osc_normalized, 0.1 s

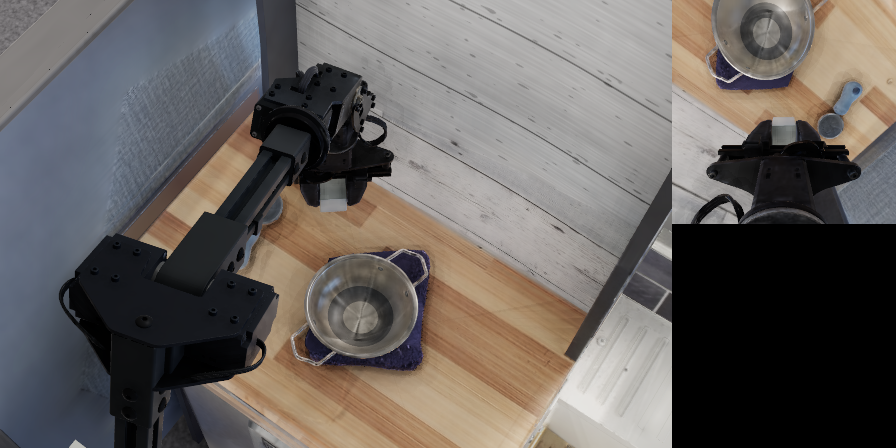R 372 99 72, 1 2 -100, -62 78 1, 23. Camera 16 -155 858, 37 26 -89, 58 -82 0

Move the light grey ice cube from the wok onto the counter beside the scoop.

[0.007, 0.010, -0.054, 0.000, 0.000, 0.000, 0.61]
